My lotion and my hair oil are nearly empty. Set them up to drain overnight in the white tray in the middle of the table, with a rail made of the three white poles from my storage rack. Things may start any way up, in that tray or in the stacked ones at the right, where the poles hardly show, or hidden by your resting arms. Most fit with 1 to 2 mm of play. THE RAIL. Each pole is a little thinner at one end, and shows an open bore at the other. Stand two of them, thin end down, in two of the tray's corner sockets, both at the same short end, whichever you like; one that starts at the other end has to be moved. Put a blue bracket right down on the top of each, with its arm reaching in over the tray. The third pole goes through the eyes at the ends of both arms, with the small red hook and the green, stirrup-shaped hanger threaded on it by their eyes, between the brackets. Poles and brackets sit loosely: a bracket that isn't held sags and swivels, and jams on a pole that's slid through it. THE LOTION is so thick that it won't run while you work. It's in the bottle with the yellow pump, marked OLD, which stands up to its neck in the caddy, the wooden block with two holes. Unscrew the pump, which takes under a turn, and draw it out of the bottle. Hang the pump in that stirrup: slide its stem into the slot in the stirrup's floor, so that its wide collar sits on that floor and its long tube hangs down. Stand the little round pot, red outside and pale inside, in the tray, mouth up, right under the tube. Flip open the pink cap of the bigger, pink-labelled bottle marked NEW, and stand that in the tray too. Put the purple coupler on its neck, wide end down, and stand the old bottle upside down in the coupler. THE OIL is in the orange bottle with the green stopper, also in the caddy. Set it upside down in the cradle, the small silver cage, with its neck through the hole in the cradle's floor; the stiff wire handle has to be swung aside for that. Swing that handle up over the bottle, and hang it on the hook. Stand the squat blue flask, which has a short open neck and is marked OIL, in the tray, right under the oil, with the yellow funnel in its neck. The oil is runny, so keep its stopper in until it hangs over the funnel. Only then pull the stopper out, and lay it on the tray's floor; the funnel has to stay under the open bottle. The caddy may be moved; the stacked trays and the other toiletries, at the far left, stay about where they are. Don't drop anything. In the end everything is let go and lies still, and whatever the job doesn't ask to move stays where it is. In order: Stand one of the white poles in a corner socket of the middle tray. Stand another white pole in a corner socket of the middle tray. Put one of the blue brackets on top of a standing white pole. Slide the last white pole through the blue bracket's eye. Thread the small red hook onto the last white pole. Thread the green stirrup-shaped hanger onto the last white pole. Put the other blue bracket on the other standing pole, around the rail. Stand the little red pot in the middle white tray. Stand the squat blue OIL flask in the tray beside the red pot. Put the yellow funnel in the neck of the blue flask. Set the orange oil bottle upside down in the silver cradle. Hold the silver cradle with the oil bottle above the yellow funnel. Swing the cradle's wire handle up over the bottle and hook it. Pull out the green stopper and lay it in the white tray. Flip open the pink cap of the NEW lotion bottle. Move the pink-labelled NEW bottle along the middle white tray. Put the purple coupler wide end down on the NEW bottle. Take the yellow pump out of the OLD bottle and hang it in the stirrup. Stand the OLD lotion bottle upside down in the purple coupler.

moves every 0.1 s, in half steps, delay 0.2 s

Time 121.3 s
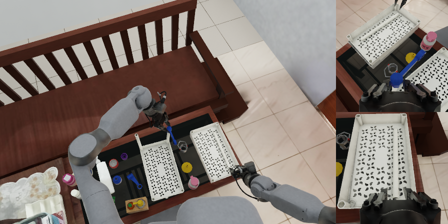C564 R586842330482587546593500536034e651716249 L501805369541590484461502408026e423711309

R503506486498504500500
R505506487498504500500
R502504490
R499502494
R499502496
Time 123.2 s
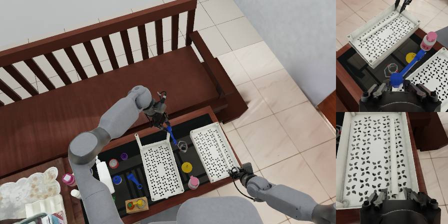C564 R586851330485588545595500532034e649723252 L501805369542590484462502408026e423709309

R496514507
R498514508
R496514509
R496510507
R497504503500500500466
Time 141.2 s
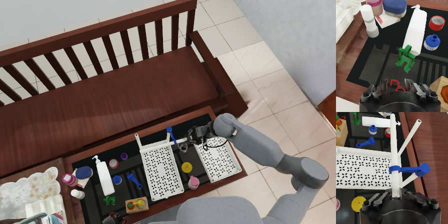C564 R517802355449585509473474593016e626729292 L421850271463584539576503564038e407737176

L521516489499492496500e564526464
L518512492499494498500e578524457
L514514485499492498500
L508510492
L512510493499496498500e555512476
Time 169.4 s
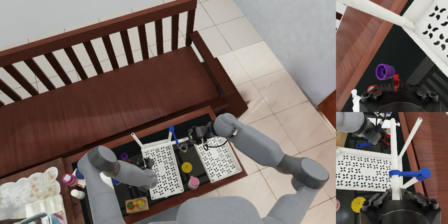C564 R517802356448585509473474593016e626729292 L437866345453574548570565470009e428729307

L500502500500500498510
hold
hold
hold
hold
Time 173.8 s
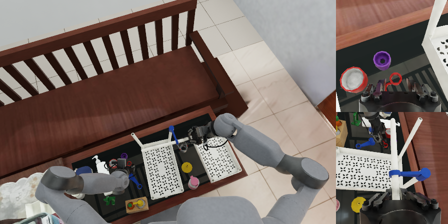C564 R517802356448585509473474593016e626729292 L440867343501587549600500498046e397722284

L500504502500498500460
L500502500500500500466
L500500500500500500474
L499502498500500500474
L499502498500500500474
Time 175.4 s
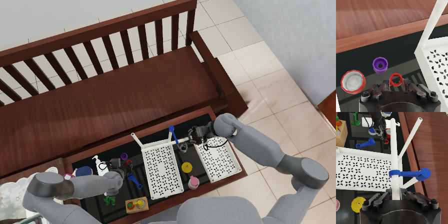C564 R517802356448585509473474593016e626729292 L442856343514584553599485499027e389716276

L516450502510496465490e471496440
L514452501510498467490
L516452504510498467490
L511454505510496467490
L510454502510496467490
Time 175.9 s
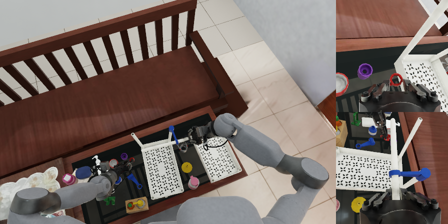C564 R517802356448585509473474593016e626729292 L449841343540568561588452496027e382713262

L510454502512498468490
L510456502512498468490
L510458502510496467490
L510456502510496467490
L510456500510498467490
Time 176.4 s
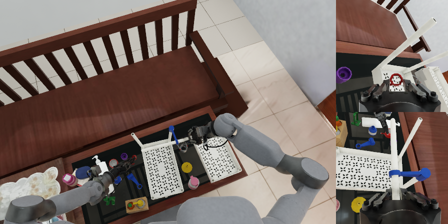C564 R517802356448585509473474593016e626729292 L453829343556549567570429492027e381714256

L510458500510498467490
L514458501510498467490e504528493
L516458502510498467490e506530493
L514458501510498467490
L516458500510500467490
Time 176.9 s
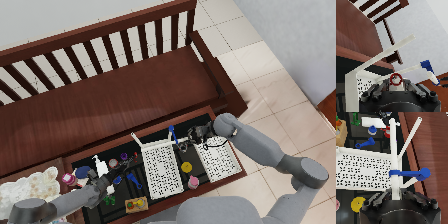C564 R517802356448585509473474593016e626729292 L456816343566522572545412486027e381719255

L518458502510498467490
L516458502508498467490
L518456500508500465490
L516456502510498467490
L512478501507498481490e508528494
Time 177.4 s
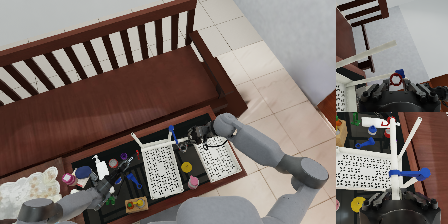C564 R517802356448585509473474593016e626729292 L460803343568494573516404477027e384727256

L506496501e502514490
L497500503
L499498504
hold
hold
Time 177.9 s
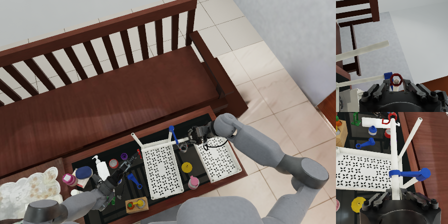C564 R517802356448585509473474593016e626729292 L461799343566484573505404474027e385732256

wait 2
L510500502500502502490
L518498502499504504490
L523494506
L523496506
L528498505
L532496506e503512495
L539494509e505516495
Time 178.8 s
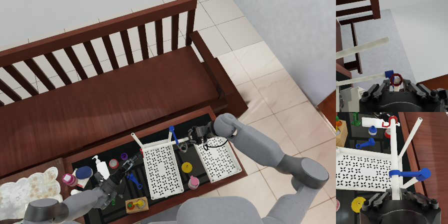C564 R517802356448585509473474593016e626729292 L465800344568486572507404474027e386732257

L545494511
L561494513
L570496515
L576492518
L574492518
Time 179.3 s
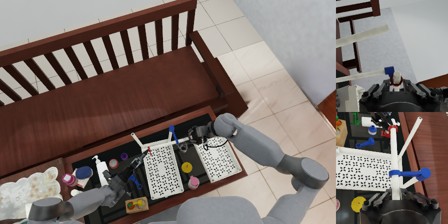C564 R517802356448585509473474593016e626729292 L478800347567486572507404475027e388736259

L545492511
L539492509e510518502
L542496512e512520503
L549494512
L528496505
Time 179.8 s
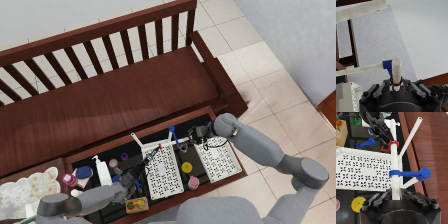C564 R517802356448585509473474593015e626729292 L490799350568486572507404474027e392741262

L522496503
L521498505
L526496504
L521494505
L517494504
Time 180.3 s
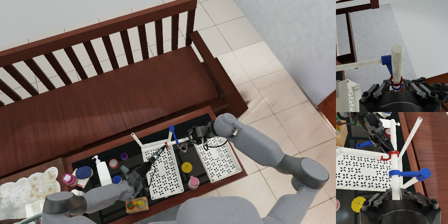C564 R517802356448585509473474593015e626729292 L497799352568486572507404475027e394744264

L517494504
L517496504
L517496504
L512496503
L506496501
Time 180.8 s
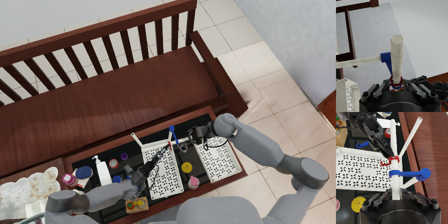C564 R517802356448585509473474593015e626729292 L501799353568486572507404475027e396745266

L502496500
L502496500
L502496500
hold
hold
hold
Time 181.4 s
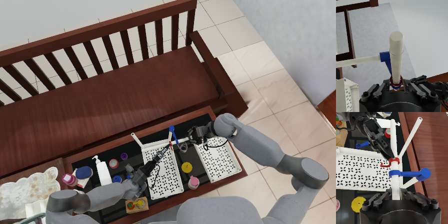C564 R517802356448585509473474593015e626729292 L502798353568485572507404474027e396746266

hold
L500500500500500500518
L500500500500500500518
L500500500500500500515
L500500500500500500505
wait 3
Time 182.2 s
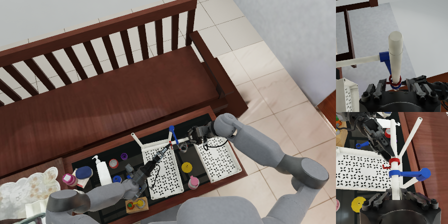C564 R517802356448585509473474593015e626729292 L502798353568485572507404474043e396745266

L489502487
L477506476
L460514460
L455516450
L449514448496500509523
L444510451491500518523
L439502454491500520515
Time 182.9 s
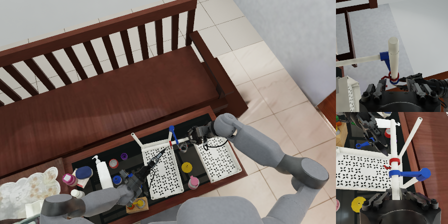C564 R517802356448585509473474593015e626729292 L494800345568486572507404474047e392742261

L443496455493500521500e457438446
L443498453493500521500e462440444
L441498455493500519500
L443500453493500519500
L443500453493500521500
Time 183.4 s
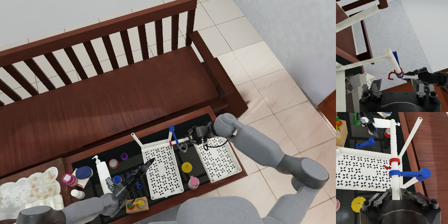C564 R517802356448585509473474593015e626729292 L478801333569505572528406481065e381725248

L443500455493500521500
L443498455493500521500
L443500453493500521500
L443500455493498519500
L443500455491498518500
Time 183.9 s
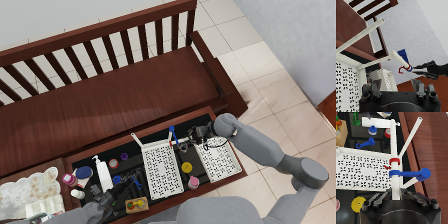C564 R517802356448585509473474593015e626729292 L466802322567521571544411485065e377710236

L443500453491500520500
L443498455493500521500
L443500455493500521500
L441500455493500521500
L441500455493500521500
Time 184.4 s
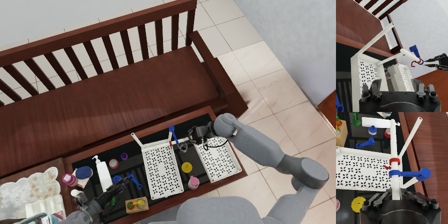C564 R517802356448585509473474593015e626729292 L450803310560540569561422492065e377693222

L441502455493498521500
L443502453493498521500e516442475
L444502451493500521500e517442479
L441506453492500523500
L439510454490500524500
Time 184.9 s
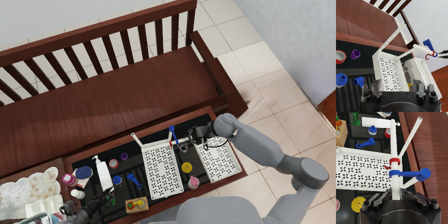C564 R517802356448585509473474593015e626729292 L437803299552553567574433495065e380681214

L450508459491500520500
L455522464492500523500
L456538463491500527500
L474528473494500517500
L484538480492498517500
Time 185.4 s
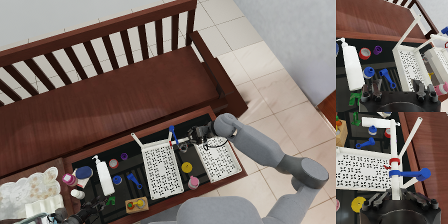C564 R517802356448585509473474593015e626729292 L423808290539567563587451499065e384672210

L483560484492500523500
L495550486494502517500
L498554489492500515500
L498566493491500518500
L505572495491500518500
